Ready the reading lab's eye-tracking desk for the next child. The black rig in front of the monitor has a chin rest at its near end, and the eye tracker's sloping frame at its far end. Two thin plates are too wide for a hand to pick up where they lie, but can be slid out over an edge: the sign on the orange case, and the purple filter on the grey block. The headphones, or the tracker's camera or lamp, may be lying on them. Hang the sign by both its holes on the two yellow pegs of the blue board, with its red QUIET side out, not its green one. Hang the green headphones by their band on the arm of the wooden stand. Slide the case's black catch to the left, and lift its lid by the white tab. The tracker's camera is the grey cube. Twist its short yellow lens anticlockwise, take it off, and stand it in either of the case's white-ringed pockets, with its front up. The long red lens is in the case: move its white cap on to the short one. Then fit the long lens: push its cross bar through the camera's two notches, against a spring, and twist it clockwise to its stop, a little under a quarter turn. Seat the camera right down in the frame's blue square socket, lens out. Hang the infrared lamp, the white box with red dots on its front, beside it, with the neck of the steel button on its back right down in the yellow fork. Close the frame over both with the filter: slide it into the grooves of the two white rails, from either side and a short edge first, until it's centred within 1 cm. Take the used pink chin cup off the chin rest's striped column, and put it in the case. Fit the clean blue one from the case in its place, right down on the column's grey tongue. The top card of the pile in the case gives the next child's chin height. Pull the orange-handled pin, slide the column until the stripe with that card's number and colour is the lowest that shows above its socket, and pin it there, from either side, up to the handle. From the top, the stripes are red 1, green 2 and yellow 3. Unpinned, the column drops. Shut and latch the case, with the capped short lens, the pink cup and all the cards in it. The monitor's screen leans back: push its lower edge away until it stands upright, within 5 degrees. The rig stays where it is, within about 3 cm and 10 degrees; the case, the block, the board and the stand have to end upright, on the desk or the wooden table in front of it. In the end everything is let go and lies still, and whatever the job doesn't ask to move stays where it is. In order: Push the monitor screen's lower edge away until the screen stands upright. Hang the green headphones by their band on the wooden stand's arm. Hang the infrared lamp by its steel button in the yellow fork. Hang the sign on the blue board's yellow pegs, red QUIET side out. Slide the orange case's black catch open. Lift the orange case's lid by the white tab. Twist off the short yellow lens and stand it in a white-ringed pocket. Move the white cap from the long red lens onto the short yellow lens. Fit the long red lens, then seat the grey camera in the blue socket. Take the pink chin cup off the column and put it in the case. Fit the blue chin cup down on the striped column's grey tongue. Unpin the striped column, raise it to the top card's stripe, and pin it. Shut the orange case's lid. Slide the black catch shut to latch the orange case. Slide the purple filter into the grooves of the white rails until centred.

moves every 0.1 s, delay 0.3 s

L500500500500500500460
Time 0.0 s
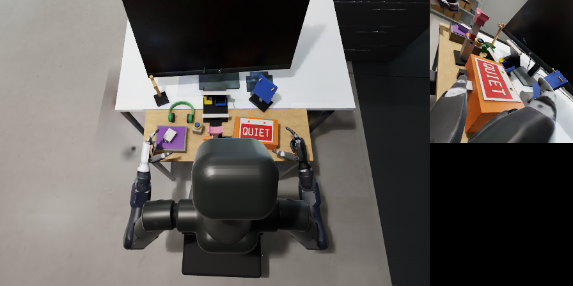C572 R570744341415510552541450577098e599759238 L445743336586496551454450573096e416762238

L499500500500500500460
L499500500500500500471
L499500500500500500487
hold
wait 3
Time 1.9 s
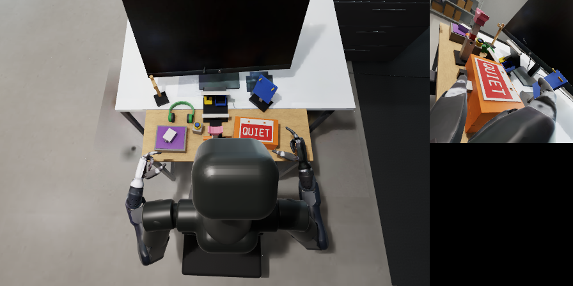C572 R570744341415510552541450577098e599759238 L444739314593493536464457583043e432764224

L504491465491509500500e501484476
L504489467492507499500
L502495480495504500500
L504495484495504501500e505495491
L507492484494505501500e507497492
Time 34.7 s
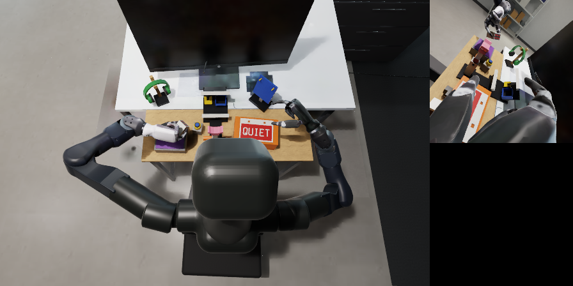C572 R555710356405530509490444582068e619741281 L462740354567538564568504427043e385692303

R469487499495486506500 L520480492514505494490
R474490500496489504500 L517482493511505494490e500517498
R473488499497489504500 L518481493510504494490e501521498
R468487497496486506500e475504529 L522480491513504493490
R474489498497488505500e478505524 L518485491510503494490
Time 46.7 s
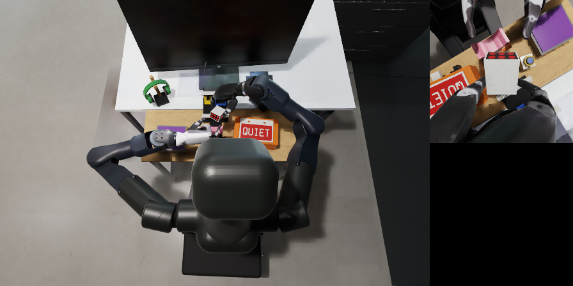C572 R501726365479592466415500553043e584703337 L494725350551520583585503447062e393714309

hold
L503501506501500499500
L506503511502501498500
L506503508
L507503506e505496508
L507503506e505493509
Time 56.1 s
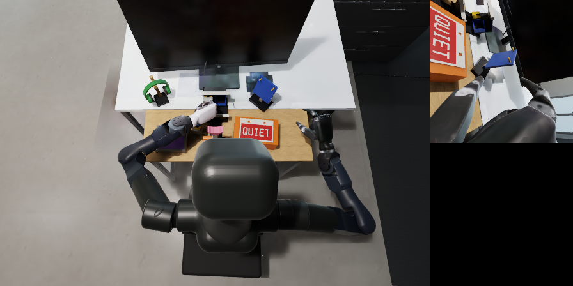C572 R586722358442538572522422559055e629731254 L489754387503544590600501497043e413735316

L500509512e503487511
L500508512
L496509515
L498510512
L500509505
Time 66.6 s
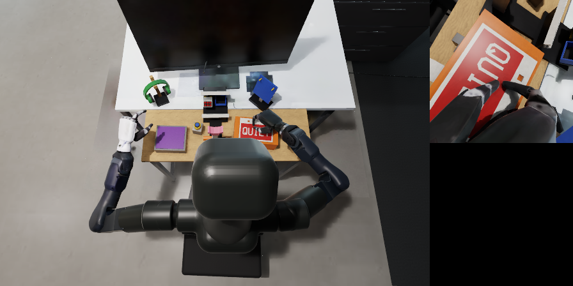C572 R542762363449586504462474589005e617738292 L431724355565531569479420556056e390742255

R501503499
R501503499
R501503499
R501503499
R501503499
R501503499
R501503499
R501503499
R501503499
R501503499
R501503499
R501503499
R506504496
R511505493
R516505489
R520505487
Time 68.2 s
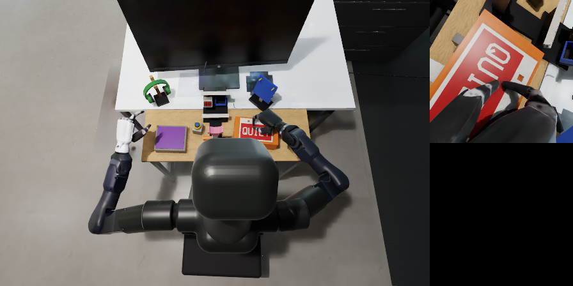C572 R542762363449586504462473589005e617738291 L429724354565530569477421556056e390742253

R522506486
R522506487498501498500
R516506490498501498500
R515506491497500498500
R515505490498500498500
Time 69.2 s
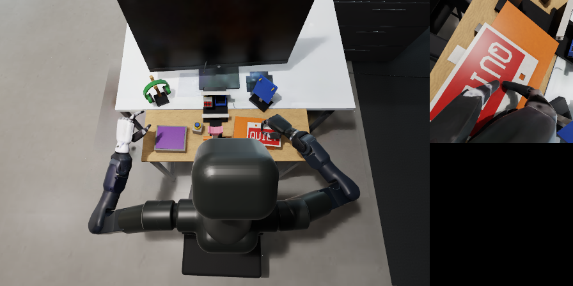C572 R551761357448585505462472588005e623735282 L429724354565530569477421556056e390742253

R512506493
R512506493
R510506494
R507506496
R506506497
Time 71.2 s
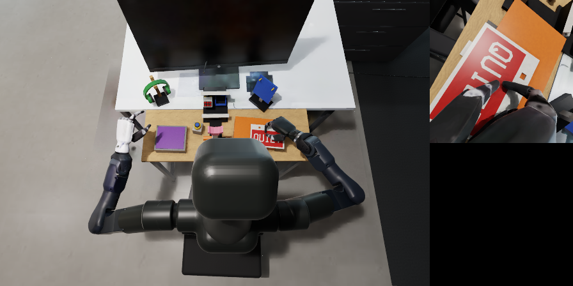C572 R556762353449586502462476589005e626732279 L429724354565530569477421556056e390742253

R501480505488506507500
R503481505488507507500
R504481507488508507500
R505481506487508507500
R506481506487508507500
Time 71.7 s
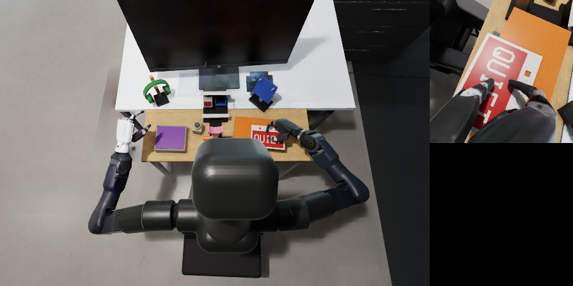C572 R558758351442581486472496596022e628728281 L429724354565530569477421556056e390742253

R507481507488508507500
R508481508488509507500
R508481508488509507500e511467508
R510481508488509507500e514455510
R515481509488509504500
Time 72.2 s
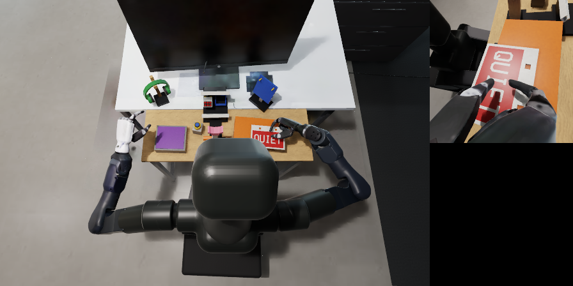C572 R561755353430567475487523597022e628724284 L429724354565530569477421556056e390742253

R516479511490509504500
R514479511490509506500
R513481510489510506500
R513482510489510506500e503467508
R513480511489509506500
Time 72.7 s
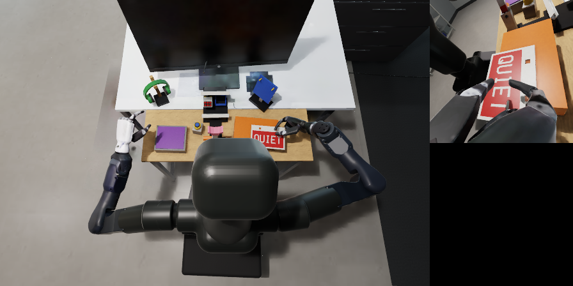C572 R567751354417548471498548587022e633709287 L429724354565530569477421556056e390742253

R513479512490510507500
R511480511490510507500
R512483510489509507500
R511482510490509507500
R510483511490510508500
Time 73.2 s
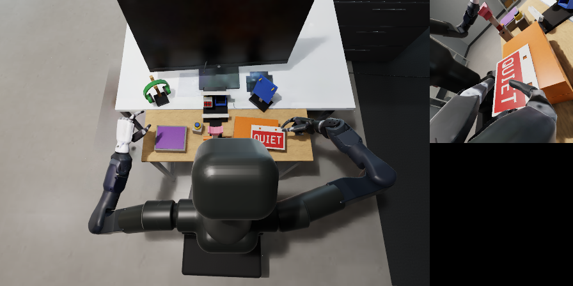C572 R574749356407530477506571570022e633697290 L429724354565530569477421556056e390742253

R510485510490510508500
R509488510490510507500
R508488510490510508500
R506491510490509508500
R505494510489509508500
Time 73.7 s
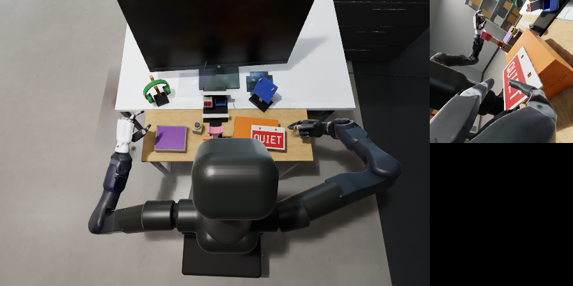C572 R582749357401513491507587548022e632688294 L429724354565530569477421556056e390742253

R501499509489509508500
R498502508490509508500
R495509505489510509500
R494515503489510509500
R491518501491508507500
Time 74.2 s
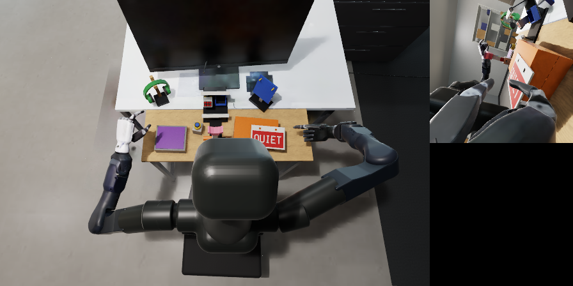C572 R589751359401501511503597524022e629683300 L429724354565530569477421556056e390742253

R489516501493505506500e491509515
R490514499494504506500e491508514
R489510501497503504500
R489506503499502504500
R490503503500501504500
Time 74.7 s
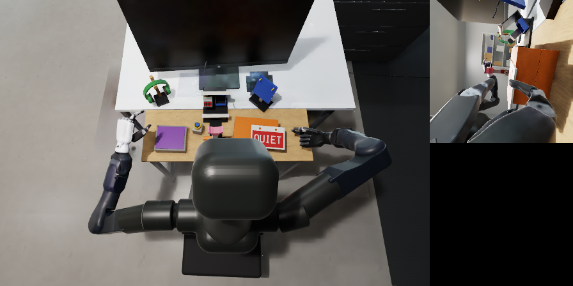C572 R590761358404494528495600506022e625686306 L429724354565530569477421556056e390742253

R490503503500501503500
R491501504500502503500
R491501504501502503500
R491502503501502503500
R491500503501501503500e496503506
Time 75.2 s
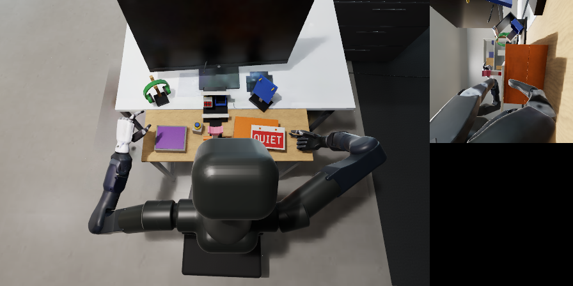C572 R588766357406493532493600501022e624689308 L429724354565530569477421556056e390742253

R491497504501500503500e496500506
R491494505502499503500
R491492507503500503500
R493492507502500502500
R493492506502500502500
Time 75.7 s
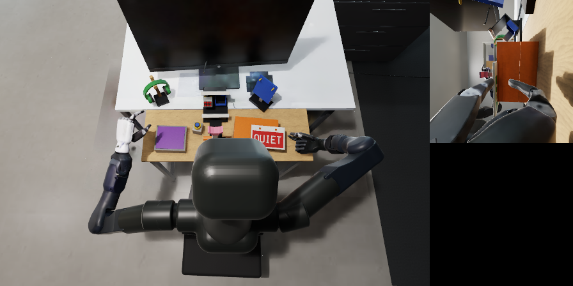C572 R588770355407493535492600498022e623691309 L429724354565530569477421556056e390742253

R495494505
R497497502
R498498501
hold
hold
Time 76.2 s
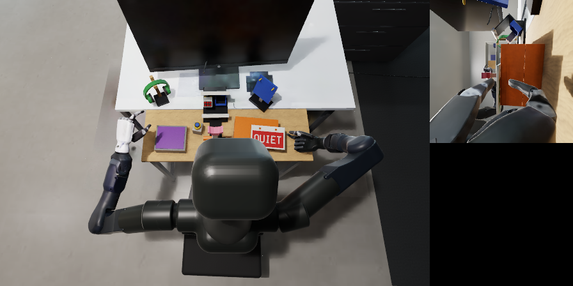C572 R587768357407491535490600500022e623691310 L429724354565530569477421556056e390742253

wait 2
R493499502
R487498504
R486495505
R488496504
R490497503
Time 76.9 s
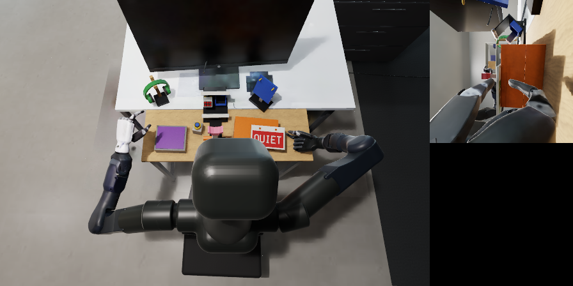C572 R585768357407491535490600499022e623690310 L429724354565530569477421556056e390742253

R491498503
R491498503
R491499503
R492499503
R494499502
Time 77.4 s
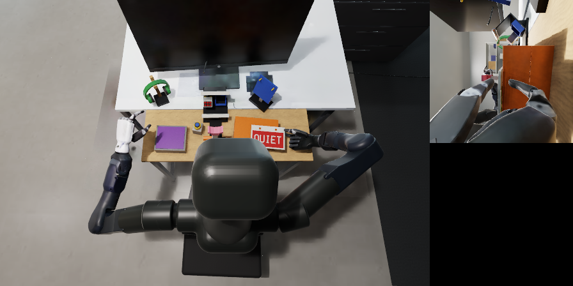C572 R580766359407491535490600500022e622689311 L429724354565530569477421556057e390742253

R496499501501499500475
R498500500501500500475
hold
hold
hold
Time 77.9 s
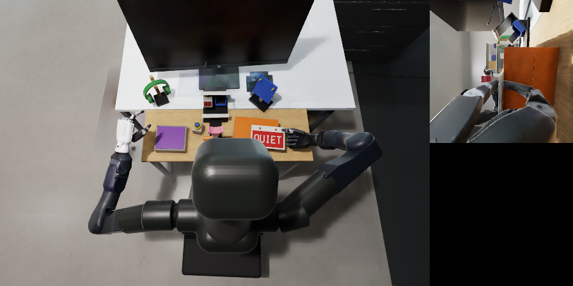C572 R578766360407490535490599501005e621689312 L429724354565530569477421556057e390742253

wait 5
R500490500
R500479500
R501467502
R502460503
R501462503
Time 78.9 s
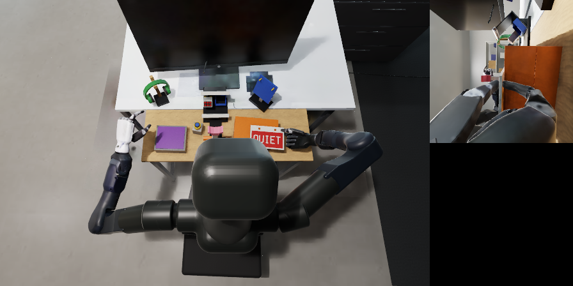C572 R577765360406491534490600500004e621687312 L429724354565530569477421556057e390742253

R501465503
R501479502
R500489502
R499495501
R499497500
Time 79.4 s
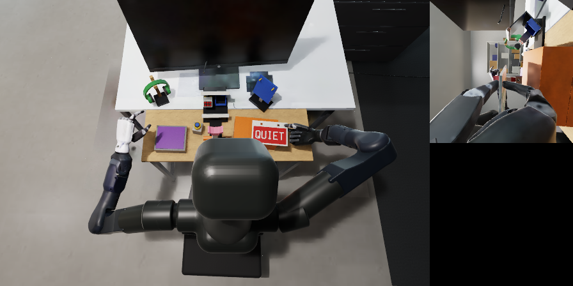C572 R577750360407491534491600501004e623676308 L429724354565530569477421556057e390742253

R500498500
R500498500
hold
hold
hold
hold
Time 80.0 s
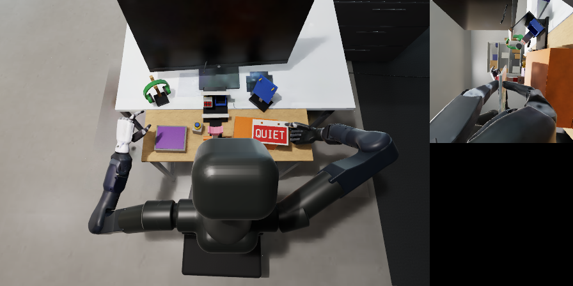C572 R577749360406490534490600501004e623674307 L429724354565530569477421556057e390742253

hold
R494497504502501498500
R488494509505502496500
R482488514510502493500
R477484517513503491500
R476481518515503491500
R478481517516503491500e503497494
R482484515517503491500e505503494
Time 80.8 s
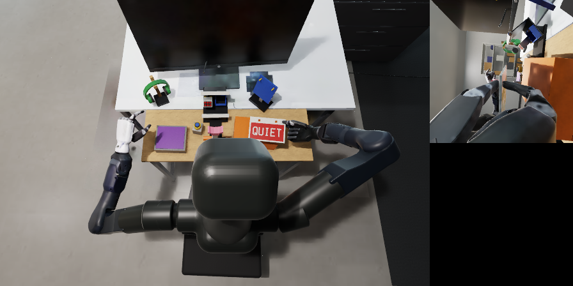C572 R573747364407495537499600509004e622672307 L429724354565530569477421556057e390742253

R486486513517504493500
R490493510516504493500
R490494509516504492500
R491494508516504493500
R490495507517503494500e505521501
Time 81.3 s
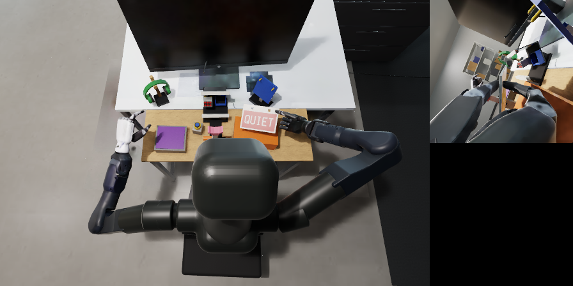C572 R566738373410498544516591537004e623671306 L429724354565530569477421556057e390742253

R493497508517504494500e516543490
R497502507515507495500
R505509505513509496500
R506513503513509497500
R504514504513509497500
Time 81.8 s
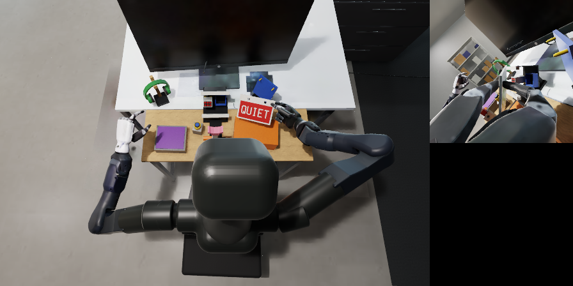C572 R560731380412495548531571564004e624680306 L429724354565530569477421556057e390742253

R502516504513509498500
R501517506513509499500
R501517507514509499500
R500518509514509500500
R500519510513509501500
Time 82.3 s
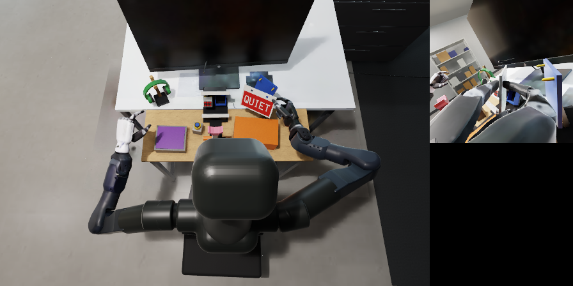C572 R563730384419488557546546576004e627705301 L429724354565530569477421556057e390742253

R500520510510508501500
R501518509508506502500
R501512506505504502500e483534491
R503508505502502502500
R504506504
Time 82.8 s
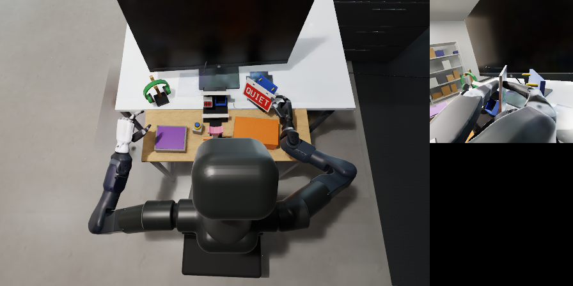C572 R564735389426476562558524578004e620729298 L429724354565530569477421556057e390742253

R506503505
R506500506e493515491
R506499506e491519490
R506502504
R503504502
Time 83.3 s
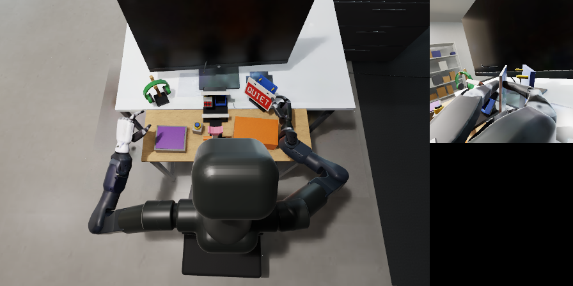C572 R565738391427474563559523578004e616736296 L429724354565530569477421556057e390742253

R501502500
Re495509495
Re495509495
hold
hold
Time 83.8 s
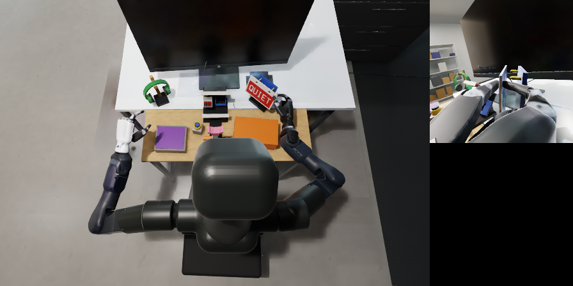C572 R567739393427474564559523577004e614740294 L429724354565530569477421556057e390742253

hold
hold
R501498500
hold
hold
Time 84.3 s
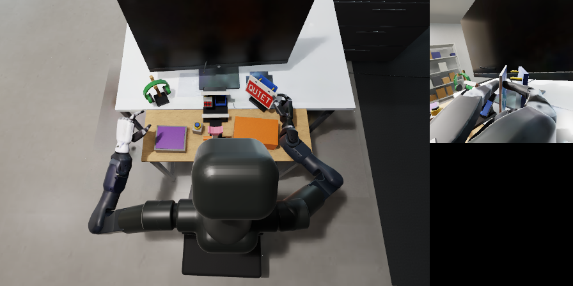C572 R567738393427473563559523577004e613742293 L429724354565530569477421556057e390742253

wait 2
R503499502499500501500
R506499503498501502500
R508501504e495509495
R507503505e491513494
R507506505
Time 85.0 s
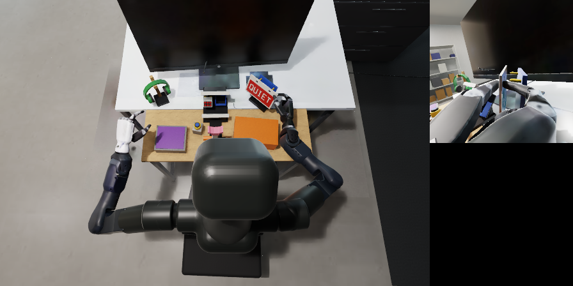C572 R567738393428472564559524577004e613742293 L429724354565530569477421556057e390742253

R504510505
R504507504
R506505505e492510497
R506503505e490511497
R505505506
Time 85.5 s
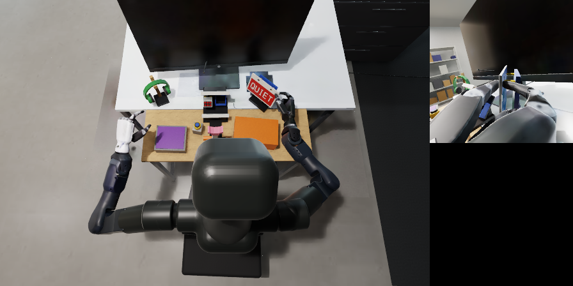C572 R570738395428472564559525577004e610745292 L429724354565530569477421556057e390742253

R503505504
R501503502
hold
hold
hold
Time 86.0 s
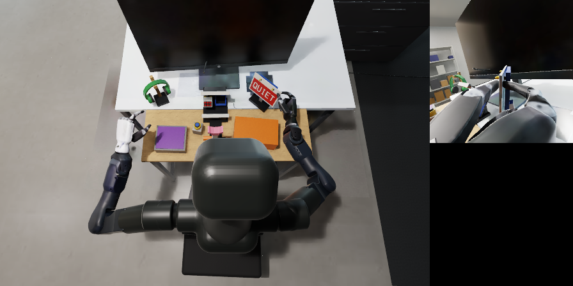C572 R572740397429472565560525576004e608748291 L429724354565530569477421556057e390742253

R500500501500500500525
R500500501500500500525
R500501500500500500514
hold
hold
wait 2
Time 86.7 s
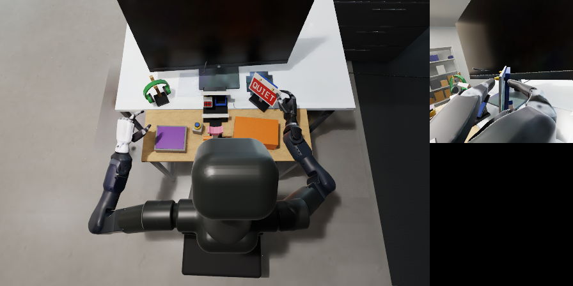C572 R572740397429472565560525576019e608748291 L429724354565530569477421556057e390742253

R508504493
R516506486
R520509478501499497511
R522509474502499494511e510504470
R515505470504498489507e509504468
R509504467506497486500
R502500465507496484500
